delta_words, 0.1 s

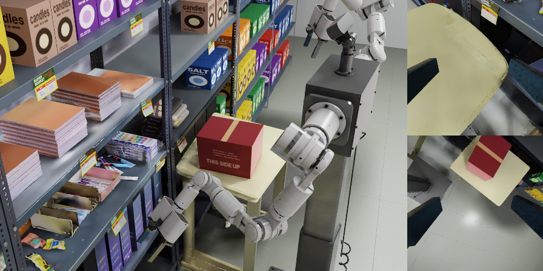R 476 804 2147, -25 96 11, -18 -16 97, 94. L -204 1245 1344, -61 74 -30, -45 -1 89, 94. Base. Head 0 39. Camera 1348, 0 50 86, 100 0 0

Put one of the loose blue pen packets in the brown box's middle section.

R right 0 L right 0 tipaway 0 B506500489
